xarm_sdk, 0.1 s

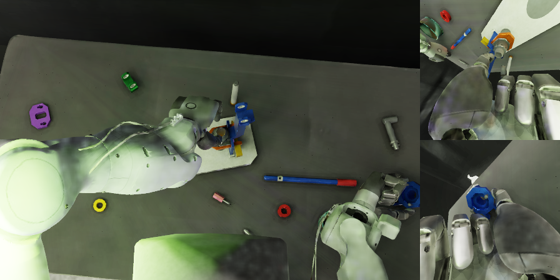R 339 -463 41, 4 -98 -17, -100 -5 1, 57, tips -57 -56 202, -56 -127 201, -29 -73 101, -9 -77 96, 10 -85 87. L 474 -12 138, 2 -24 -97, 100 7 0, 32, tips -46 75 196, -45 116 195, -23 80 98, -2 81 92, 15 86 84. Camera 175 2 1053, 28 0 -96, 0 -100 0
right.set_servo_cartesian([338.6, -463.4, 41.1, 175.4, -80.2, -82.8])
right.set_gripper_position(525)
right.move_thumb(-57.2, -56.4, 201.9)
right.move_index(-56.1, -127.1, 201.2)
right.move_middle(-29.1, -73.4, 100.7)
right.move_ring(-9.0, -76.7, 96.0)
right.move_little(10.5, -84.7, 87.1)
left.set_servo_cartesian([473.6, -12.3, 138.3, 179.7, 14.0, 93.9])
left.set_gripper_position(291)
left.move_thumb(-46.1, 75.4, 196.3)
left.move_index(-45.2, 115.8, 195.2)
left.move_middle(-23.2, 80.2, 98.0)
left.move_ring(-2.2, 81.1, 92.5)
left.move_little(14.9, 85.8, 84.0)

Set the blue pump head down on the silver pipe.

right.set_servo_cartesian([338.6, -463.5, 41.0, 175.9, -80.2, -83.3])
right.set_gripper_position(134)
right.move_middle(-29.1, -73.3, 100.8)
left.set_servo_cartesian([473.9, -12.2, 138.3, 179.7, 14.0, 93.9])
left.set_gripper_position(314)
left.move_thumb(-45.8, 76.0, 196.1)
left.move_index(-45.0, 115.2, 195.0)
left.move_middle(-23.2, 80.1, 98.1)
